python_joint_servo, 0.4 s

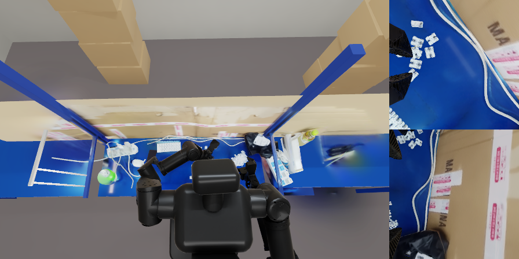R joints 59 -10 -2 -143 -6 25 3, 263 -221 183, 80 13 -59, 15 -99 -1, 95. L joints -27 20 -61 -100 77 63 55, 307 -42 60, 29 -20 -94, -63 -77 -3, 25. Camera 15 55 1390, 34 0 -94, -2 -100 -1
right.servo_j([1.026, -0.178, -0.042, -2.491, -0.113, 0.432, 0.044])
right.gripper.move(0.095)
left.servo_j([-0.463, 0.343, -1.070, -1.743, 1.344, 1.103, 0.962])
left.gripper.move(0.025)

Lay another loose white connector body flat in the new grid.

left.servo_j([-0.124, 0.134, -0.884, -1.712, 1.284, 0.706, 1.358])
left.gripper.move(0.024)
